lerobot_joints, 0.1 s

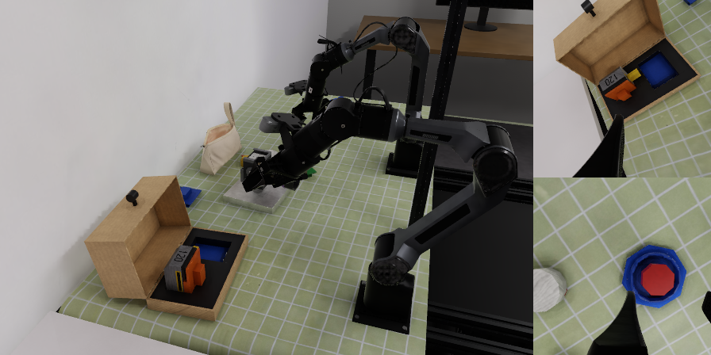R joints -1 96 -57 -13 45 40, 332 -346 82, 23 -15 -96, -57 -82 -1, 65. L joints 0 55 -52 0 48 32, 259 307 253, 71 -2 -70, -36 -87 -34, 81. Camera 0 1059 745, 27 -81 -52, -95 -32 0
{"right_j1.pos": -1.4, "right_j2.pos": 96.2, "right_j3.pos": -57.1, "right_j4.pos": -13.5, "right_j5.pos": 45.4, "right_j6.pos": 40.4, "right_grip.pos": 65, "left_j1.pos": -0.1, "left_j2.pos": 55.3, "left_j3.pos": -51.6, "left_j4.pos": 0.1, "left_j5.pos": 48.4, "left_j6.pos": 31.8, "left_grip.pos": 81}

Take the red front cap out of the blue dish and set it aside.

{"right_j1.pos": -1.5, "right_j2.pos": 96.6, "right_j3.pos": -56.8, "right_j4.pos": -13.6, "right_j5.pos": 45.6, "right_j6.pos": 40.6, "right_grip.pos": 64, "left_j1.pos": -0.1, "left_j2.pos": 55.3, "left_j3.pos": -51.6, "left_j4.pos": 0.1, "left_j5.pos": 48.4, "left_j6.pos": 31.8, "left_grip.pos": 81}
